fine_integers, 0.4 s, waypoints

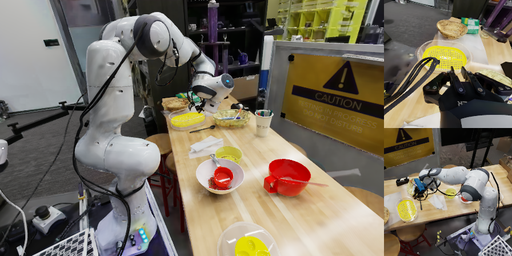R 509 399 119, 4 75 -66, 100 3 9, 28. Camera -4 -505 551, 39 79 -47, 88 -47 -6
50932,39872,11882,-16713,-18021,-8533,2791

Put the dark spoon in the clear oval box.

51655,38746,11473,-12186,-25198,-5752,2838
